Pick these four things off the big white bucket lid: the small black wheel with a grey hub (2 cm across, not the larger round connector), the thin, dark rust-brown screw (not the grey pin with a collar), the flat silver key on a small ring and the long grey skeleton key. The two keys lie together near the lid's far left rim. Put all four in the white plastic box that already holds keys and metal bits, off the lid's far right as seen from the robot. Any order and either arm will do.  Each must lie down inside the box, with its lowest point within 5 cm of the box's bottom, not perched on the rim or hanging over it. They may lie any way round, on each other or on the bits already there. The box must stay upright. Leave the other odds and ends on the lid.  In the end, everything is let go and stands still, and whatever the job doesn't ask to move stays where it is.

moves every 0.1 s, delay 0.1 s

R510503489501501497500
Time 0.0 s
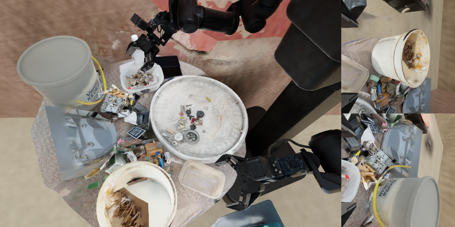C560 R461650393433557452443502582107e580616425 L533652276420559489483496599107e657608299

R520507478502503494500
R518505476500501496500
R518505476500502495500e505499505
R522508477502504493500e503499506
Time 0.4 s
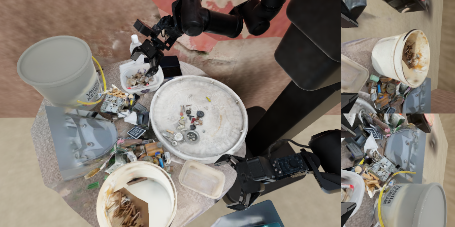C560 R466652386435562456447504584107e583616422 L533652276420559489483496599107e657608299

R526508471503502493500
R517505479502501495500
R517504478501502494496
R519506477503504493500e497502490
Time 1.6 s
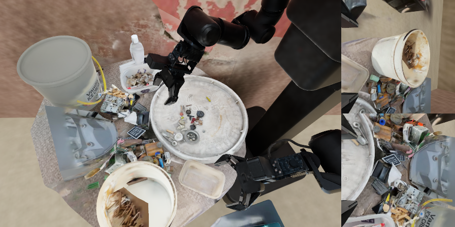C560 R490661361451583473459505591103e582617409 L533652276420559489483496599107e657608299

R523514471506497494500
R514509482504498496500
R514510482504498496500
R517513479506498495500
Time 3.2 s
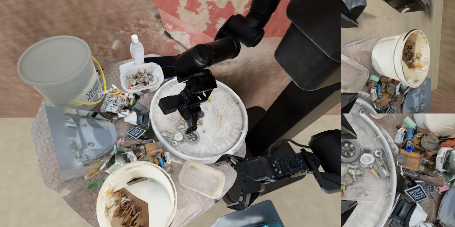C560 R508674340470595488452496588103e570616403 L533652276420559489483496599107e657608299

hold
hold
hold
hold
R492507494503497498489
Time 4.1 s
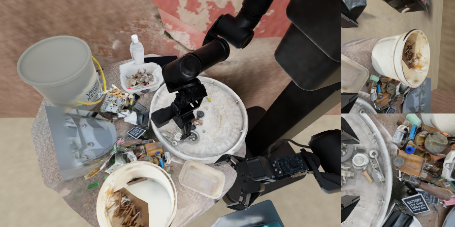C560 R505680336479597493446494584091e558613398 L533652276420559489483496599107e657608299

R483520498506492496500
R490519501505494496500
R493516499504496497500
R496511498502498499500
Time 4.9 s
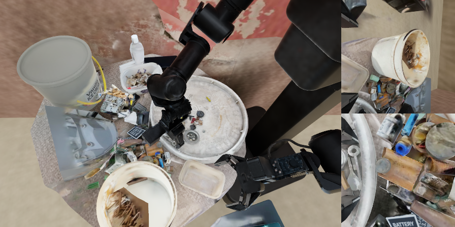C560 R500693332489599499436494576091e537601391 L533652276420559489483496599107e657608299

R501497498500497500494
R501496496500496500490
R501497496500496500493e491494500
R501497496500496500489e491493501
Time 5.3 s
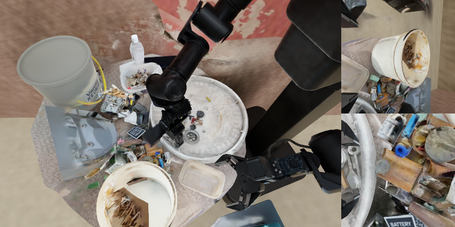C560 R500693332489599499433493574084e536601391 L533652276420559489483496599107e657608299

R497497501502496501492
R498496500501498500489
R501497499500499500493
R501498498499500500489
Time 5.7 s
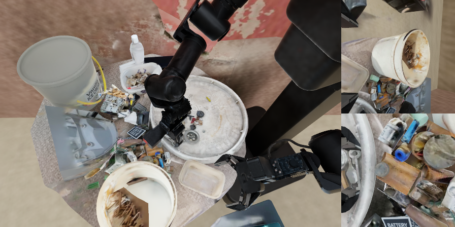C560 R500691331489599500430492571072e534599391 L533652276420559489483496599107e657608299

R501500499499500500492
R500500499500500500492
R501500499500500500493e496497500
hold
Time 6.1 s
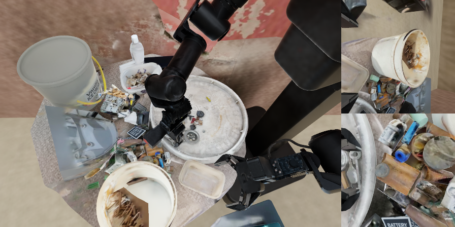C560 R500691331489599499430492571068e534599391 L533652276420559489483496599107e657608299

R499494502
R501488502
R504478500
R505472501
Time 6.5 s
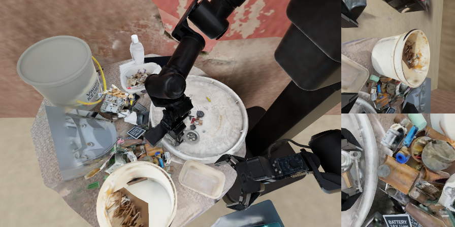C560 R500689331488599500430492571068e533599392 L533652276420559489483496599107e657608299

R503482500
R501495499e496498505
Re495497503
R498500502
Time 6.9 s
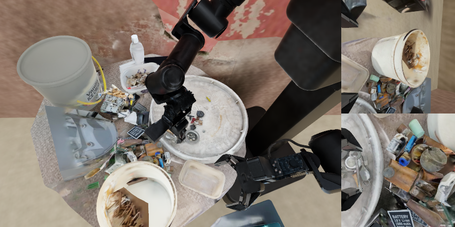C560 R502682331489599499430494572068e533600396 L533652276420559489483496599107e657608299

hold
hold
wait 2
R495495512501497499490
R490491525501494498490
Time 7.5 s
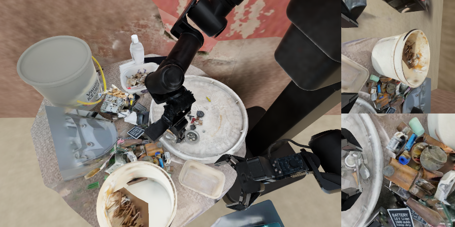C560 R501682331488599499430493571068e532599396 L533652276420559489483496599107e657608299

R483488533502493498490
R483488534502492498490e478482526
R485489530501493499490e478480525
R481489534502492500490
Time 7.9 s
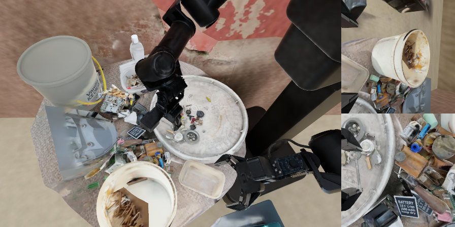C560 R498678342494600499423495564068e527595404 L533652276420559489483496599107e657608299

R483488534502492499490
R483488533502493499490
R483490533502493499490
R483492534502492499490e482472522
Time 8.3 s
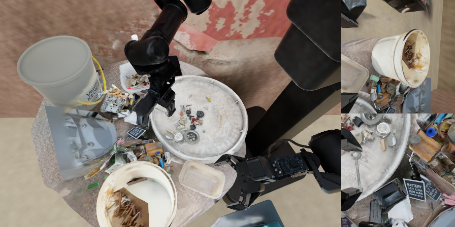C560 R492674356496600501416496554068e520587414 L533652276420559489483496599107e657608299

R483493534502492499490e483469521
R481494537503492499490
R481495536502492499490
R483496534501492499490
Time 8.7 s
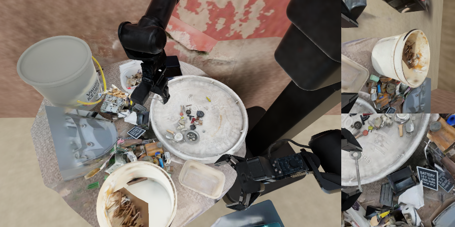C560 R487672368499600503411498545068e515579421 L533652276420559489483496599107e657608299

R484497535502492498490
R484497535502492498490
R484497534501493499490
R484498535501493498490
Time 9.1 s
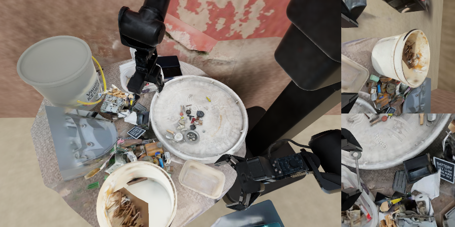C560 R481672381502600504406500535068e513571428 L533652276420559489483496599107e657608299

R485498536502493498490
R485498535502493498490
R486505533501492498490
R486513533501492498490
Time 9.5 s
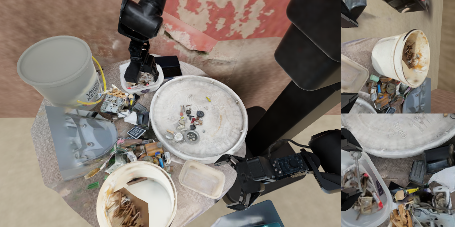C560 R475672396505600505403503523068e513565435 L533652276420559489483496599107e657608299

R490514529502494498490
R494521520502497498490
R496530510501498499490
R501530505
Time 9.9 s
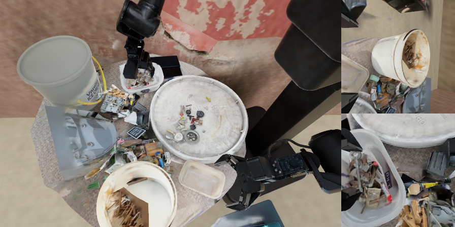C560 R470678405506600507401505515068e513566435 L533652276420559489483496599107e657608299

R504525503
R502513501500499499514
R501505500500499499513
R500501499500500500510
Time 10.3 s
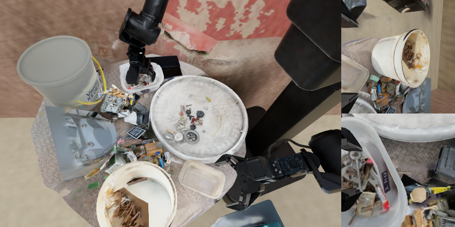C560 R471686406507600507401506514073e514571432 L533652276420559489483496599107e657608299

hold
hold
hold
hold
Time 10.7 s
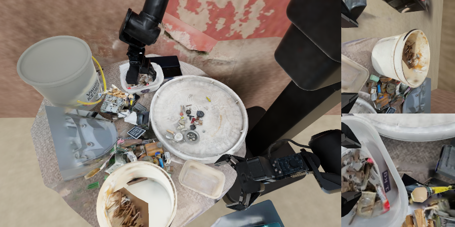C560 R470686406507599507401506514080e514571432 L533652276420559489483496599107e657608299

R500491498
R499482498
R495466498
R495455498
R494469498
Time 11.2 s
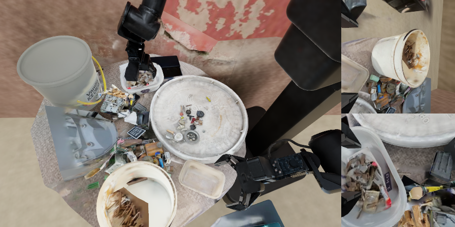C560 R471678405507599508401506514080e513566435 L533652276420559489483496599107e657608299

R495488500e502498506
R500499502e503504503
R502501501
hold
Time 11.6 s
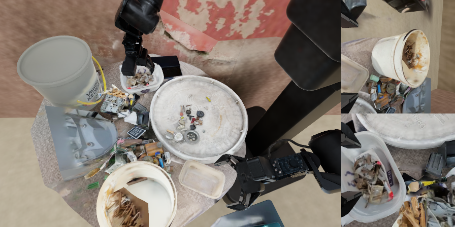C560 R469672405506600507401505514080e513563437 L533652276420559489483496599107e657608299

hold
hold
R507500488500504501500
R514500474500507502500
R518500463498507502500
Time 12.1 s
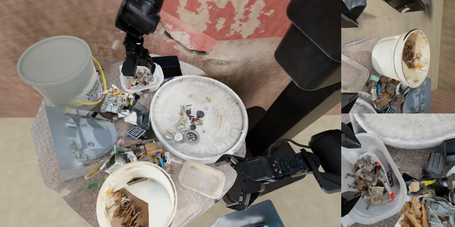C560 R471672403506600508402504519080e513564437 L533652276420559489483496599107e657608299

R519501462498508502500
R517501467499508502500
R518501466499507502500
R518501465498507503500
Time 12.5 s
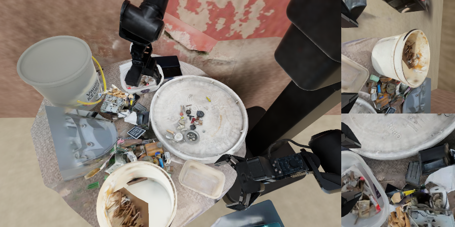C560 R477672391503600506404501529080e513568433 L533652276420559489483496599107e657608299

R518501465498507502500
R519502466498508502500
R519503465498509502500
R520503466498508501500
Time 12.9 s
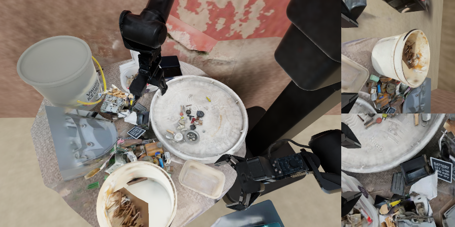C560 R484672377498600505409497541080e515577427 L533652276420559489483496599107e657608299

R520505466498508501500
R519506465498509501500e506515483
R520507467498509501500e504511484
R516508471499508503500
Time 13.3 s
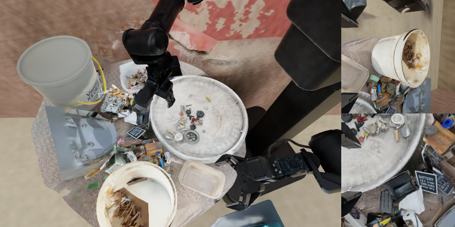C560 R491673363496600502415496552080e519585420 L533652276420559489483496599107e657608299

R518510469498508502500
R520511469498508501500
R519511469498508501500
R518511471498508501500e509511484
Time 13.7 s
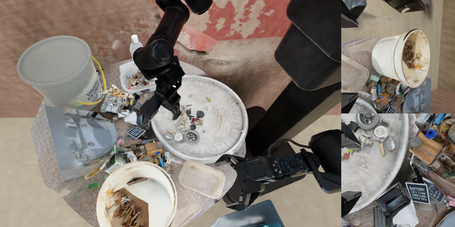C560 R497676352492600501422493562080e522590414 L533652276420559489483496599107e657608299

R516510474498506501500
R511508483500504501500
R509507486500504501500
R508506487499503501500
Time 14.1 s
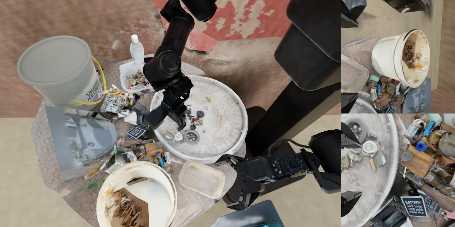C560 R502680343491600500428493569080e525594409 L533652276420559489483496599107e657608299

R508504489499503500500
R505503491
R504503492500502500500
R504502493
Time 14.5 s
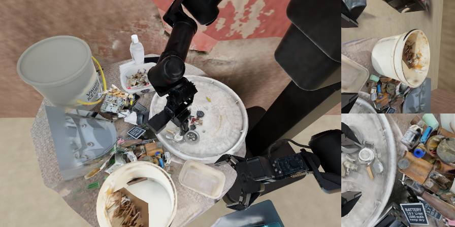C560 R505681339490600499430494571080e527596407 L533652276420559489483496599107e657608299

R504503494500502501500
R503503493
R504502494499502501500
R502501496
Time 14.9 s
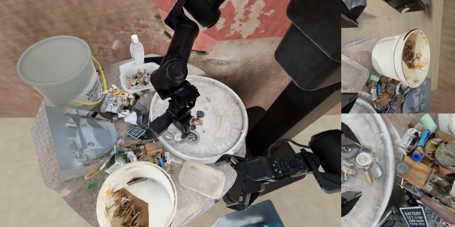C560 R506682336489599499432493573080e528597405 L533652276420559489483496599107e657608299

hold
hold
hold
R496506494501496500513
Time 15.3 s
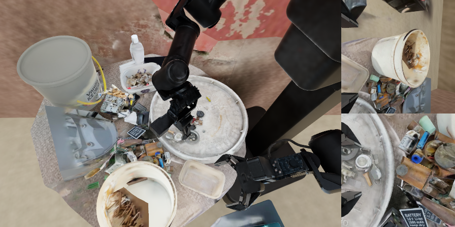C560 R506682336489599499433494574080e529597405 L533652276420559489483496599107e657608299

R493511488501493500513
R492513486501492500510
R493514488501492501500
R495514494502494501500
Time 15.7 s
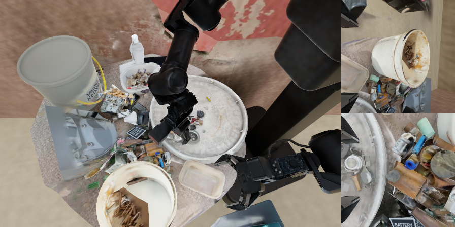C560 R504687332489599498427493568093e527595398 L533652276420559489483496599107e657608299

R497513496501496500500
R497511498
R498509499
R499506500
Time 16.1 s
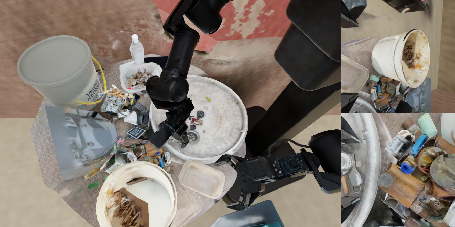C560 R503692331489599499424493564093e527593392 L533652276420559489483496599107e657608299

R500504500
R499500500501499501492
R499497500501497501492
R499495501500497500487
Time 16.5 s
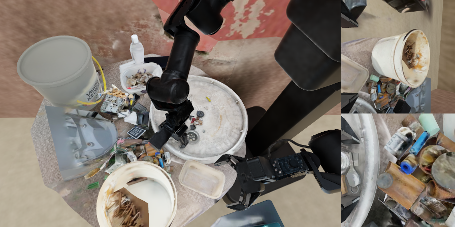C560 R502694331489599499424492564092e528593391 L533652276420559489483496599107e657608299

R498495501500497500492
R498497503500497500489
R498497501500497500493
R498497502501497500489
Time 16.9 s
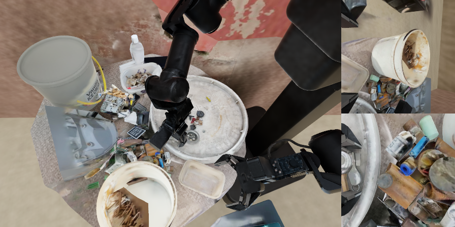C560 R502692331489599498421492560076e527593392 L533652276420559489483496599107e657608299

R497497502501498501492
R498497501500499501489
R500497501500499500492e495495502
R500499502501499500488e495495500
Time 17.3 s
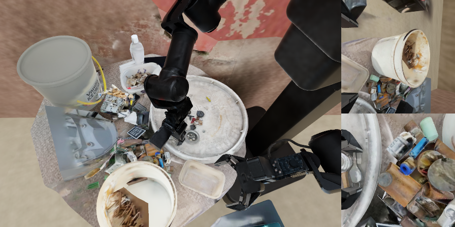C560 R502691331489599498419492559064e526592392 L533652276420559489483496599107e657608299

R497499502501499501490
R498499501500500501491
R499500500500500500491
hold
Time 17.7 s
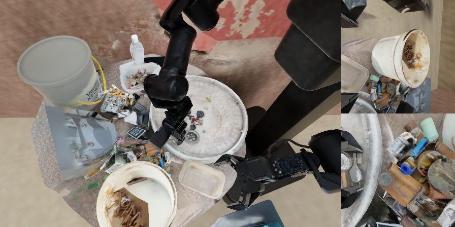C560 R502691332489599499419492558063e525591393 L533652276420559489483496599107e657608299

R501494501
R503488501
R503478501
R504471502
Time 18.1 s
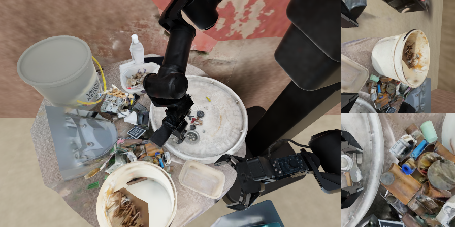C560 R502687332489599499419492558063e524590394 L533652276420559489483496599107e657608299

R502481501
R500494500
hold
hold
